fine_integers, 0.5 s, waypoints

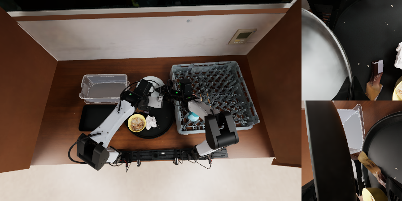R 375 -29 135, 31 88 -36, -17 -32 -93, 73. L 305 28 168, 26 -33 -91, -94 14 -32, 4. Camera 35 25 895, 36 0 -93, -4 -100 -1
37511,-2941,13550,-19061,3744,-1917,7276,30525,2845,16768,19470,-23632,6664,369

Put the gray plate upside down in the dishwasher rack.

37450,-2896,13723,-19023,3709,-1925,0,30487,2762,16809,19443,-23639,6733,0
